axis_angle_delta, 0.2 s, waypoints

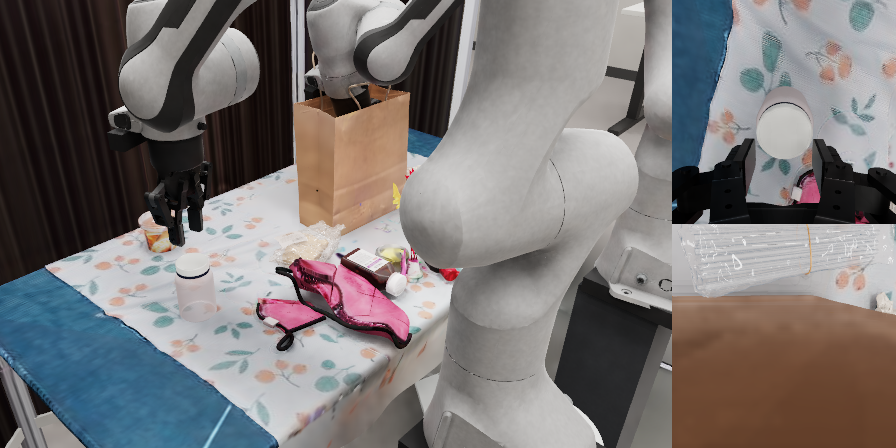R 531 -108 138, 0 -33 -94, 0 -94 33, 49. L 475 350 162, 0 1 -100, 38 -92 -1, 39. Camera -241 750 616, 61 -62 -49, -71 -71 1

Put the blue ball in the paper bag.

right position: 0.0 0.0 0.0; gripper: 6.7
left position: 0.0 0.0 -0.1; rotation: -0.70 0.71 0.00 0.4; gripper: 7.9
